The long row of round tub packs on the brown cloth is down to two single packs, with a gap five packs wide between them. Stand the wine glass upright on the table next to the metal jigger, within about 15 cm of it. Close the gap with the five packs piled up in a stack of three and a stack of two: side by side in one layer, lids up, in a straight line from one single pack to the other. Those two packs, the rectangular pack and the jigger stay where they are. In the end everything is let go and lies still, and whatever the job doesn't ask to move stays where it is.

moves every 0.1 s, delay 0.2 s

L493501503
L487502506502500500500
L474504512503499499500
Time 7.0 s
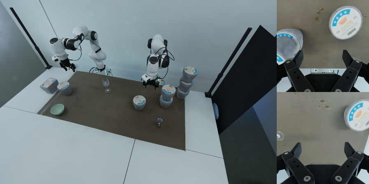C547 R318705517500600506402499520087e349656628 L526717465500600510403498522087e549657575

L464506518504499499500
L456507522505498499500
L453509523506498499500
L453509524506498499500
L453509523506498500500
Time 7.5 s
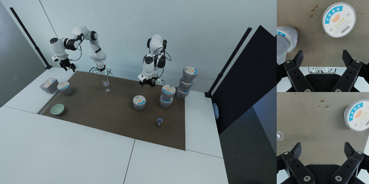C547 R318705517500600506402499520087e349656628 L517718469502599513402499522087e548657575

L453509523506498500500
L453509523506498500500
L453509523505498500500
L453508523505497500500
L453508523505497500500
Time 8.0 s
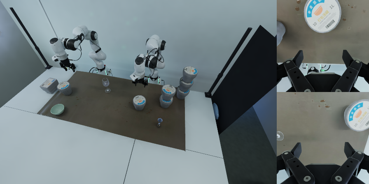C547 R318705517500600506402499520087e349656628 L501721478503598518402499521087e545658574

L453508523505497500500
L453507523505498500500
L453507523505498500500
L452506522505497500500
L452506522505497500500
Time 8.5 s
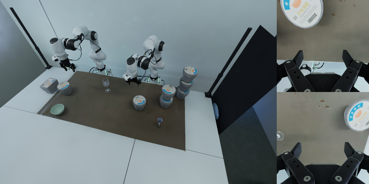C547 R318705517500600506402499520087e349656628 L484724486504597522402499519087e542658573

L451505521505497500500
L451505520504498500500
L450505520504498500500
L450505520504497500500
L450505521504497501500
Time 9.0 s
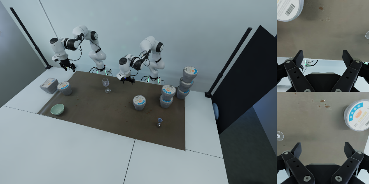C547 R318705517500600506402499520087e349656628 L469727495504597525402500517087e538660572

L450505520503497501500
L449506520502497501500
L448506520501497501500
L447507520501497502500
L447507520501497502500
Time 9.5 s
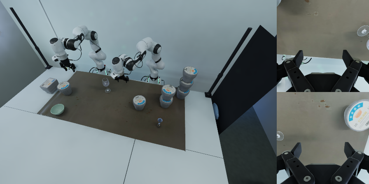C547 R318705517500600506402499520087e349656628 L453730504505596528401501515087e533662569

L447507519500497502500
L447507519500497502500
L447508519499497502500
L448508519498497501500
L449508519498497501500
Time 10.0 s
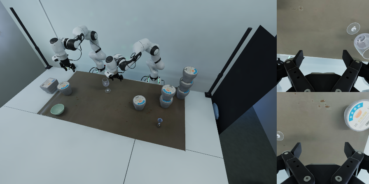C547 R318705517500600506402499520087e349656628 L437733513504596527401500513087e528664568

L449508518497497501500
L450509517496497500500
L451510516495498500500
L451510516494498500500
L453509514494498500500
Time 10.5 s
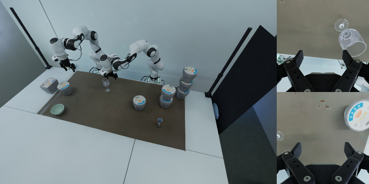C547 R318705517500600506402499520087e349656628 L421736522502597526401499510087e522667567

L462507509495498500500
L467506506496498500500
L471505503496498501500
L473504502496498501500
L476503503496499501500
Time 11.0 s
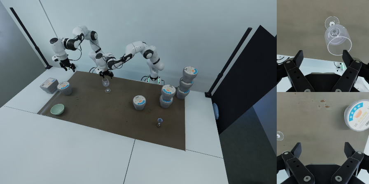C547 R318705517500600506402499520087e349656628 L409739529502598522400500509087e515671566

L478503503496499500500
L482502500497499500500
L483502499497499500500
L484502499497499500500
L484502500497499500500
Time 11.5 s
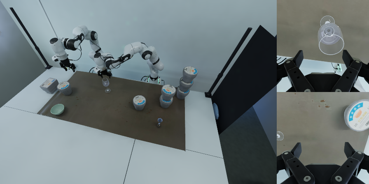C547 R318705517500600506402499520087e349656628 L404740532501598520400500508087e512672566

L483502501497499500500
L484502501497499500500
L486502499497499500500
L489501497
L490501496
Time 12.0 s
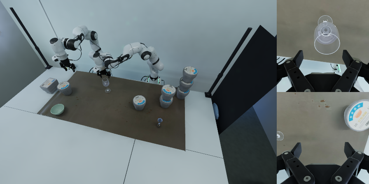C547 R318705517500600506402499520087e349656628 L401740533501598519400500508087e510674566

L491500496
L491500496
L492501498
L494501499
L497501499
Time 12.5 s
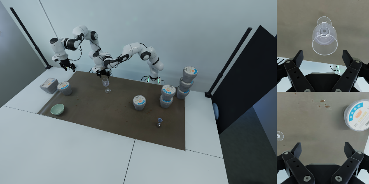C547 R318705517500600506402499520087e349656628 L399740532501598517400500507087e509675566

hold
hold
L503499500
L503499501
L503499501
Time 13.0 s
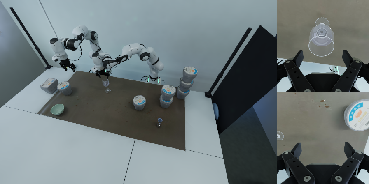C547 R318705517500600506402499520087e349656628 L398741532501599517400500507087e508676565

L503499501
L503499501
L503499501
L503499501
L503506501
L503513501
L502525501
L502535501
L500539500
L500540499
L500536498
L500532498
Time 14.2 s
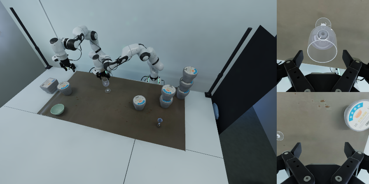C547 R318705517500600506402499520087e349656628 L398749533502599517400501507087e508676565

L500526497
L499523497
L499516497499500502461
L499511497499500502461
L499508497499501502462
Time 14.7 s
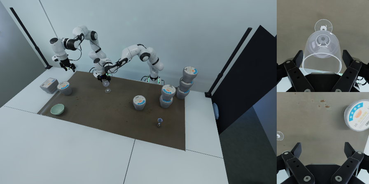C547 R318705517500600506402499520087e349656628 L398758533503598517400502506087e508676564

L499507497500501502473
L499507497500501502473
L500507498500501502473
L500507499
L500507499
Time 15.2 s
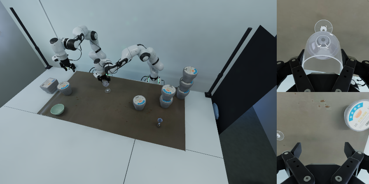C547 R318705517500600506402499520087e349656628 L398758533502599517400501506076e508677564

L500507499
L500507500
L501500500
L501494500
L501485500
L501476501
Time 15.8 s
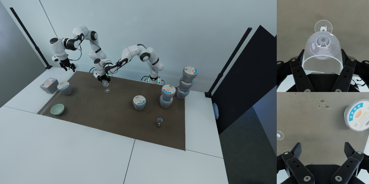C547 R318705517500600506402499520087e349656628 L398758532501599517400500506076e508676564

L501474502
L500472502
L501475503
L502479504
L503482504
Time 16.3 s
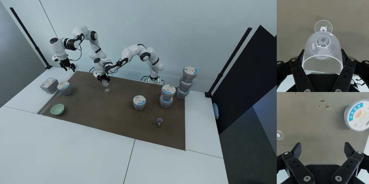C547 R318705517500600506402499520087e349656628 L397756531500599516400499507076e508676564

L503483504
L503483504
L503483504
L503485504
L502489504
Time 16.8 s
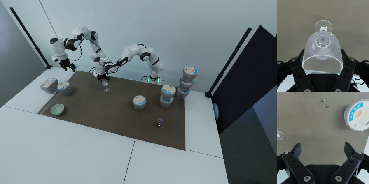C547 R318705517500600506402499520087e349656628 L398755531500599516400499507076e508676565

L501495503
L500499502
L500502502
L500502502
L499502502
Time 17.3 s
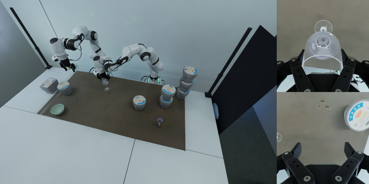C547 R318705517500600506402499520087e349656628 L398751532501599516400500507076e509675565

L500502501
L500502500
L500502500
L500503500
L500503499
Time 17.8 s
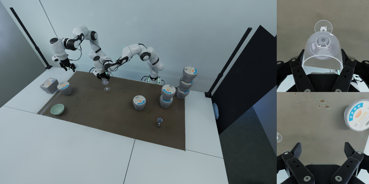C547 R318705517500600506402499520087e349656628 L398751532501599517400500507076e509675565

L500503499
L504502493500497500490
L508501488500495500490
L516500477500491500490
L523498470499488500490
L528496465499486500490
L531494464498484500490
L531493465498483501490
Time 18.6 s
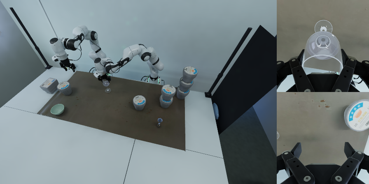C547 R318705517500600506402499520087e349656628 L402752525501598519400500501076e510675563

L531493466497483501490
L531493467497483501490
L532494467497483500490
L531494467498482500490
L531495467498482500490
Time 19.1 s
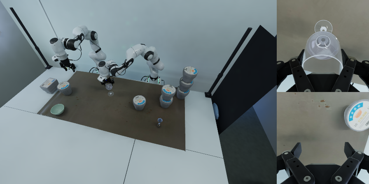C547 R318705517500600506402499520087e349656628 L413751510497598518401501483076e516673561

L530495466498482501490
L530495466497483501490
L530495466497483501490
L530495467498483500490
L530495467498483500490
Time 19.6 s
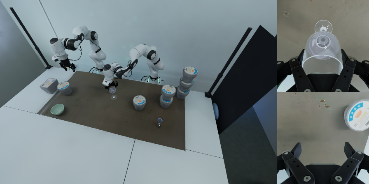C547 R318705517500600506402499520087e349656628 L425750495494598517406501465076e521671560

L529495467498482500490
L528495467498482500490
L528495466498482501490
L527494466498483501490
L527494465498483501490
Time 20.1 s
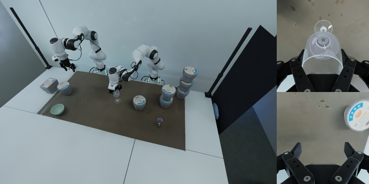C547 R318705517500600506402499520087e349656628 L437750481492598516415501447076e524671557

L527493465498483500490
L526493464498483500490
L524493462498483500490
L523493461498482501490
L523495460498482501490
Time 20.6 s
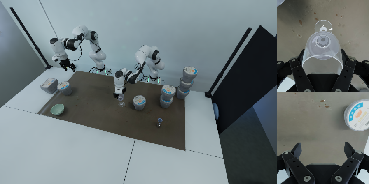C547 R318705517500600506402499520087e349656628 L449750468489598514426501433076e528671555

L523497459498482501490
L522498458499483500490
L521499457499483500490
L522500457499483500490
L523500458499483500490
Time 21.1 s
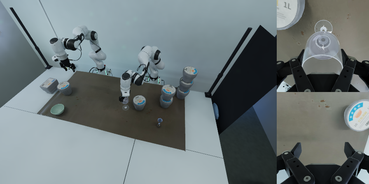C547 R318705517500600506402499520087e349656628 L462748455487599510441500419076e531671552

L525500460500483500490
L526499460500483500490
L527499462500482500490
L528499463500482500490
L529499465500483500490
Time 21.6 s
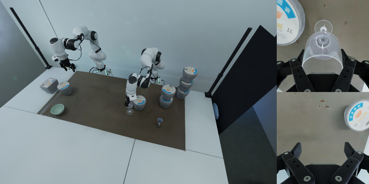C547 R318705517500600506402499520087e349656628 L474749442485599507457500410076e533674547

L530499467500483500490
L531499468501483500490
L532499469501483500490
L533499471501483499490
L534499473500483499490
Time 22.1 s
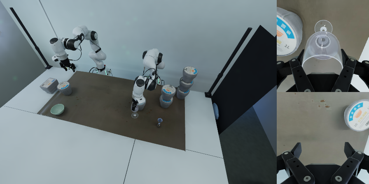C547 R318705517500600506402499520087e349656628 L487749431483599503476499403076e536677543

L535500476500484499490
L536500478500484500490
L536500479500484500490
L537501478500484500490
L536502478499484500490
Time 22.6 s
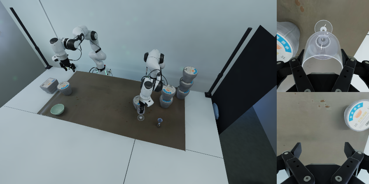C547 R318705517500600506402499520087e349656628 L503749423483599501494500400076e539678540

L535504478499484500490
L532506478499485500490
L530509477499486499490
L520516480499489499490
L511521482498492499490
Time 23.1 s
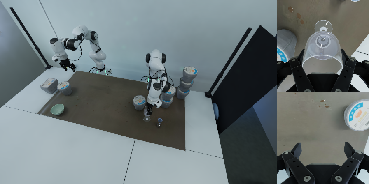C547 R318705517500600506402499520087e349656628 L519750419483599499511501401076e543679539

L502523485498494500490
L498522488498495500490
L497519492498496500490
L498515494499497499490
L498509496499497499514
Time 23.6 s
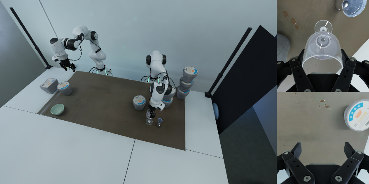C547 R318705517500600506402499520087e349656628 L523757415483599498517501401076e544681536

L497505496498497499512
L497504495498497500512
L497504496498497499508
L497504497
L497504497
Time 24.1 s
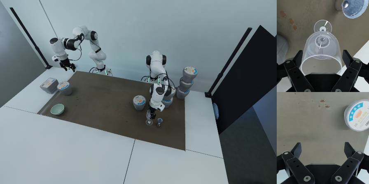C547 R318705517500600506402499520087e349656628 L523759415483599498517501402087e544682536

L497504498
L498503499
hold
hold
L503499500
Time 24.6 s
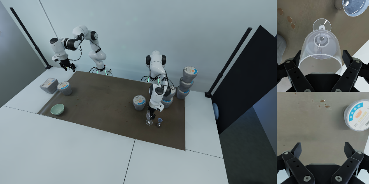C547 R318705517500600506402499520087e349656628 L522760414483599496520500402087e544682536

L503493500
L502487500
L501479501
L501471501
L501463502
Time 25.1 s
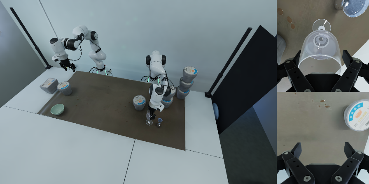C547 R318705517500600506402499520087e349656628 L523759414484599496520499402087e544682536

L501458504
L501455504
L502454503
L503460503
L503466502
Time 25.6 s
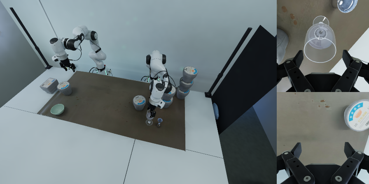C547 R318705517500600506402499520087e349656628 L522748413483598495520498402087e544681537

L504479502
L504488501
L504495501
L505498501
L505498501
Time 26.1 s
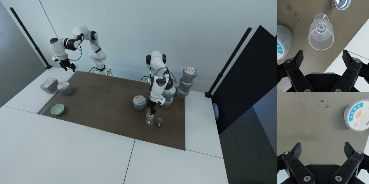C547 R318705517500600506402499520087e349656628 L522738414483598494520498402087e544681537

L505498501
L504498499
L503499498
L501500497
L500502497
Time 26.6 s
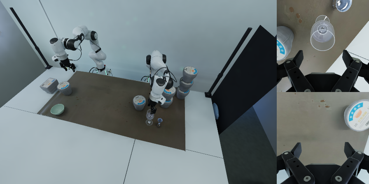C547 R318705517500600506402499520087e349656628 L523737415484599496520499402087e544681537

L499501498
hold
hold
L499499502
L500499502
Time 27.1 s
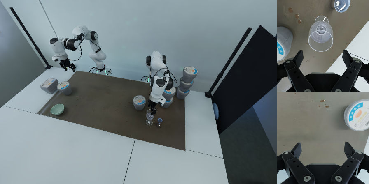C547 R318705517500600506402499520087e349656628 L523738414485599496520499402087e544683535

L500499502
L500499502
L500499502
L500499502
L500499502
L507499503500501501500
L514499504
L527500507500502501500
L537500510500504502500
L544500513500505502500
L547500516500505503500
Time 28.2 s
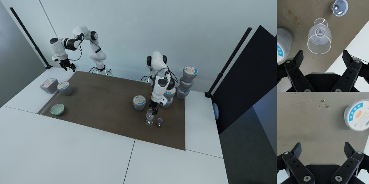C547 R318705517500600506402499520087e349656628 L527738413485599496520499402087e546682535

L546500518500505504500
L544500519500505504500
L542501519500505504500
L540501518500505505500
L539501518499505505500
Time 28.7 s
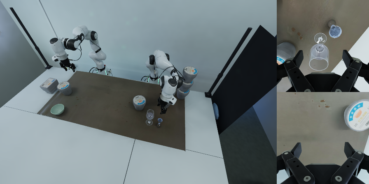C547 R318705517500600506402499520087e349656628 L546738416484599497517500401087e552679537

L539501518499505506500
L539501518499505506500
L539500518499504507500
L539500519499504507500
L538500519499504506500
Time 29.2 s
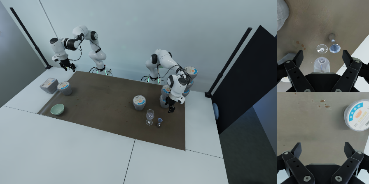C547 R318705517500600506402499520087e349656628 L564739420483599498513500401087e558677540

L538500519499504506500
L537500518499504506500
L536500518499504507500
L537501518498504507500
L537501517498504506500
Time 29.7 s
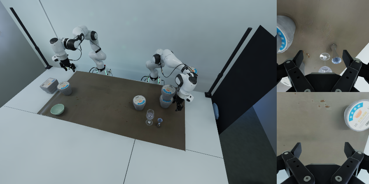C547 R318705517500600506402499520087e349656628 L582739425481598499510501401087e564677541

L538501516498504506500
L537502516498504506500
L537502515498504506500
L538503514498503506500
L538504513498503506500
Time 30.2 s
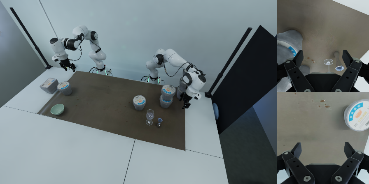C547 R318705517500600506402499520087e349656628 L599739431478598500507501400087e569677542

L539504512498503506500
L539505510498503505500
L540505509497503505500
L540505509497503505500
L540505510497503505500
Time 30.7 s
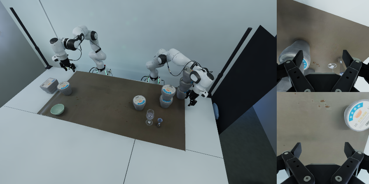C547 R318705517500600506402499520087e349656628 L615740439475597501506502400087e575677544

L540505511497503505500
L540505512497502505500
L539506513497502505500
L538506515497501505500
L537506516497501505500
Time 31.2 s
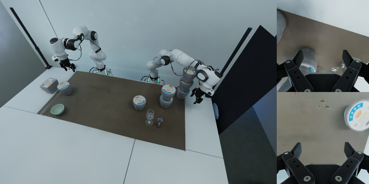C547 R318705517500600506402499520087e349656628 L631741447472596501505502400087e582680544

L535507519497501505500
L534507521497500505500
L531507524496499504500
L529508526496499504500
L522509530496498505500
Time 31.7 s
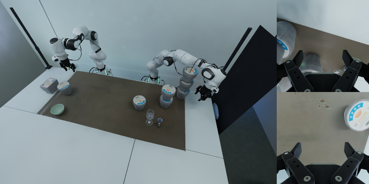C547 R318705517500600506402499520087e349656628 L646743458469595500507503400087e589682546

L517510535496497505500
L508510538496495506477
L502508540495494505477
L496506541494493504478
L493506543494493504494
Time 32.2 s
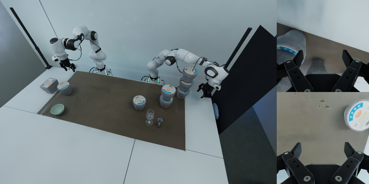C547 R318705517500600506402499520087e349656628 L657747471466594500512505401079e592680550

L490508545493492505500
L490510546493492505500
L490512546493492505500
L490514545492492505500
L490516544492492506500
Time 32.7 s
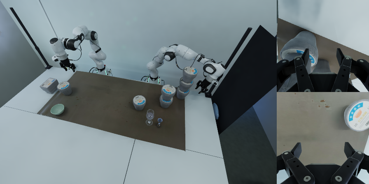C547 R318705517500600506402499520087e349656628 L658750487463593497521505402064e588672559

L490517542491492507500
L491520540491492508500
L491522538490492509500
L491528532489493512500
L491533526488494514500
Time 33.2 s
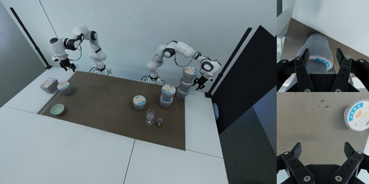C547 R318705517500600506402499520087e349656628 L658756505456589492530506405064e586667566

L489539515487496517500
L489545505488498519500
L489548497489499518500
L491548492491500515500
L494537489492500511500
